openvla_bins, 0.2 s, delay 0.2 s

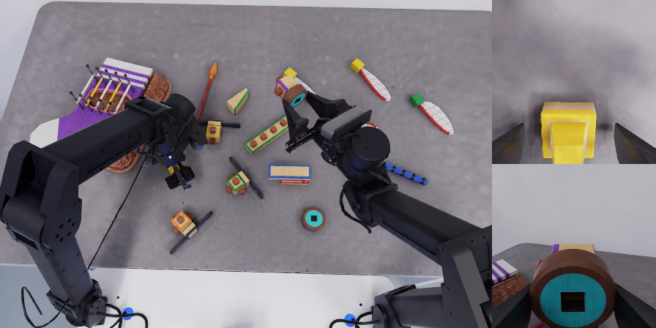R 101 -125 724, -58 -75 32, 80 -46 39, 51. L -170 15 873, -1 40 92, 49 80 -34, 57. Camera 824, 0 -39 -92

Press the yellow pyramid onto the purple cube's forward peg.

128 128 128 128 128 128 106 128 128 127 128 128 128 46
